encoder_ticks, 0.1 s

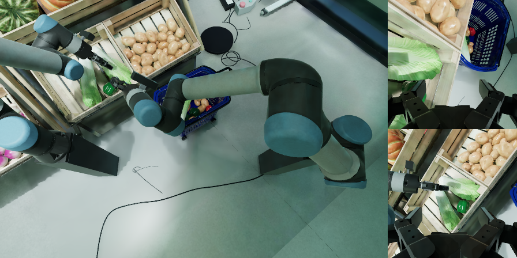R joints -104 -42 75 -173 -125 81, 215 235 787, 71 47 -53, -5 -71 -70, 85. L joints -211 -75 136 -166 -114 2, 408 400 651, 0 -47 -88, -58 -72 38, 81. Camera -221 -29 1475, 33 -1 -94, -1 -100 0
865,1575,2901,75,625,2969,85,-348,1193,3597,157,754,2065,81

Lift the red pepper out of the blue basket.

865,1575,2901,75,625,2969,85,-333,1219,3616,8,677,2060,81
